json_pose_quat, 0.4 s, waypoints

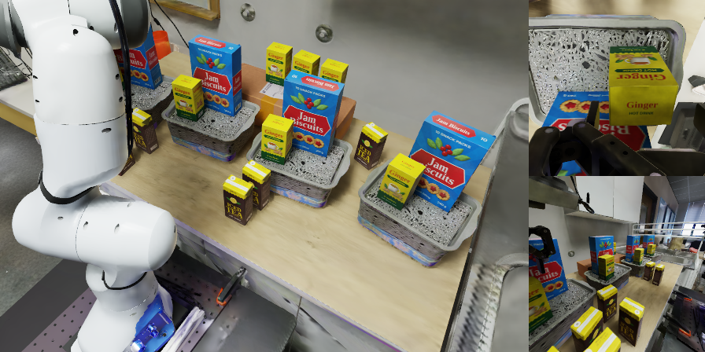R 446 520 224, 19 5 -98, -16 99 2, 88. Camera -161 -398 790, 59 34 -73, 52 -85 2
{"arm": {"position": [0.446, 0.520, 0.224], "rotation": [0.097, -0.081, 0.992, 0.016], "gripper": 0.088}}

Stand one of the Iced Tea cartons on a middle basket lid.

{"arm": {"position": [0.293, 0.443, 0.183], "rotation": [0.177, -0.039, 0.983, 0.015]}}
